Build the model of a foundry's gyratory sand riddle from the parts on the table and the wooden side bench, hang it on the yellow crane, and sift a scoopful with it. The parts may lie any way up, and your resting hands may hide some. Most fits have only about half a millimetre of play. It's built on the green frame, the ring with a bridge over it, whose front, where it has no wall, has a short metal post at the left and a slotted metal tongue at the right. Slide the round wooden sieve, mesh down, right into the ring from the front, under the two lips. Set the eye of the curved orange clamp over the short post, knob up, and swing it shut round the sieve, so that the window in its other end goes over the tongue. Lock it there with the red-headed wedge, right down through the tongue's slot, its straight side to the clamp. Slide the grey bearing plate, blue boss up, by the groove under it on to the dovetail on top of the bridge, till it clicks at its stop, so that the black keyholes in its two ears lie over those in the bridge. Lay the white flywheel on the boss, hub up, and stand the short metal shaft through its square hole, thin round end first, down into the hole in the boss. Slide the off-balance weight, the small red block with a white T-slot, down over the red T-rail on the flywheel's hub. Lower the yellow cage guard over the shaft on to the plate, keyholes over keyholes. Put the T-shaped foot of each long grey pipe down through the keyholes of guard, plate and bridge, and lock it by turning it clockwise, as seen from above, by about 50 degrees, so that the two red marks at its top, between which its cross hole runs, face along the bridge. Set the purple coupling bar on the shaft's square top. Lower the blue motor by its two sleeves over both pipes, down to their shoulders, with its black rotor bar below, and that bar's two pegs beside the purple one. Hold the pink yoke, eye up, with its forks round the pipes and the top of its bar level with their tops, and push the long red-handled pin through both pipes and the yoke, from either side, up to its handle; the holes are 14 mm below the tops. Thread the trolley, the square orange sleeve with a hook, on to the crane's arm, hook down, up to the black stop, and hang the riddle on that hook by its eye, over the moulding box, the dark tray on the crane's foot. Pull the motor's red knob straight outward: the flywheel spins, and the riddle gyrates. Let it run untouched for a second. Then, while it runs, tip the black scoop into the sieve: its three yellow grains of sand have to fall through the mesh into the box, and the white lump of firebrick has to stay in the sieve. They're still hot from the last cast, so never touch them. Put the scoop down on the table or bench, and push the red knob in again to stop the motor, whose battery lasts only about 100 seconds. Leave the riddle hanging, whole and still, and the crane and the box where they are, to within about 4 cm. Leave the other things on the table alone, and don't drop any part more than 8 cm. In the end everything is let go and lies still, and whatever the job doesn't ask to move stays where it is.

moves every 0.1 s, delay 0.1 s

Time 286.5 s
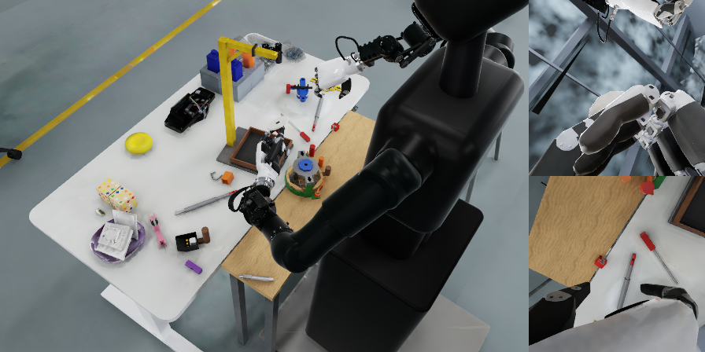C552 R554734512503600508400503505051e642676527 L515724468530424558468550581018e518706360

L504498504501508517490
L504498504500508518490
L503498504500508518490
L503498503500508517490
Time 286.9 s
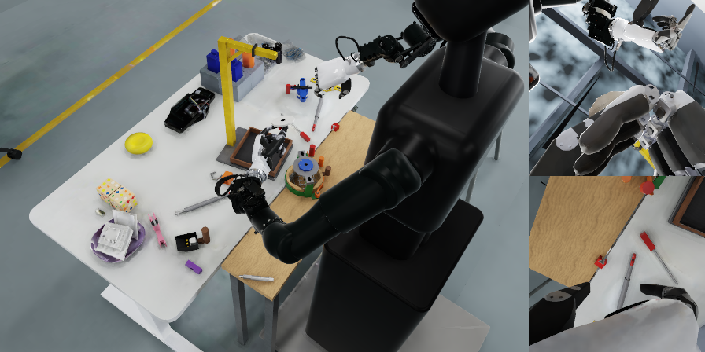C552 R554734512503600508400503505051e642676527 L517723469555435553466541585018e514703363

L503499503500508517490
L503500503500508517490
L503500503499508517490
L503500503499508517490
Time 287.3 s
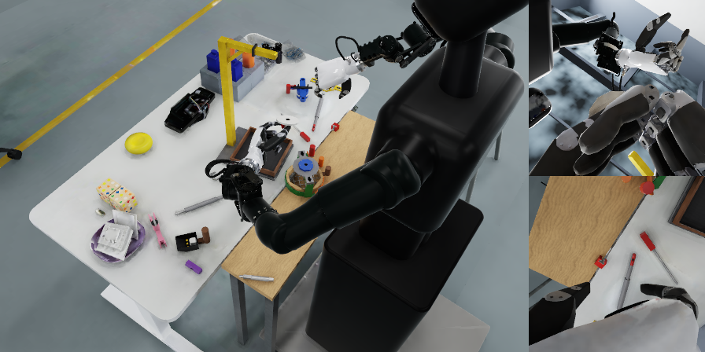C552 R554734512503600508400503505051e642676527 L519724470575452545468533589018e510699367

L503500502499509518490
L503500502499509517490
L503500502499509517490
L504501502499509517490
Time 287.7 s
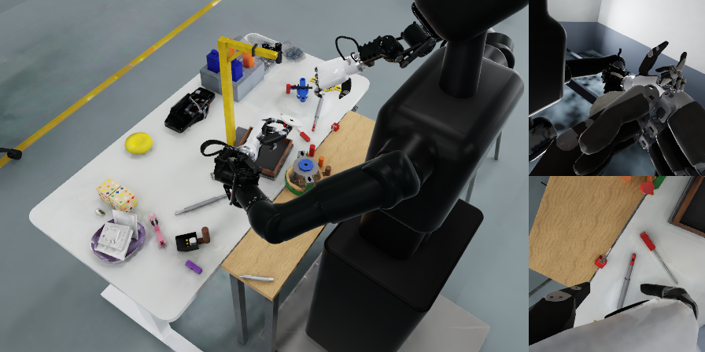C552 R554734512503600508400503505051e642676527 L521725471590473536472527592018e506694371

L504500502499509517490
L504501502498509517490
L503501502498509517490
L503502502497509517490
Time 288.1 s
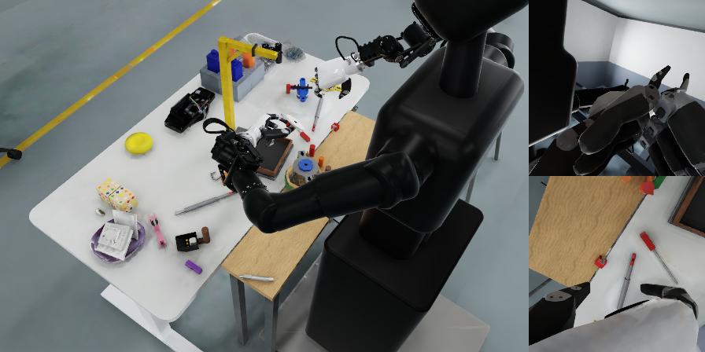C552 R554734512503600508400503505051e642676527 L523726471597497524478524595018e503689374

L504502501497509517490
L505502501497509517490
L505502502497509517490
L504503502496508517490
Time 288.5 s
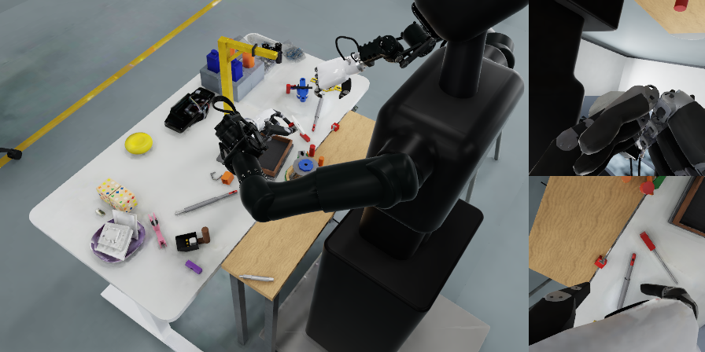C552 R554734512503600508400503505051e642676527 L524728471597522511484524596018e501683377

L504501502498505510490e496486507
L502499501500502503490e498491503
hold
hold
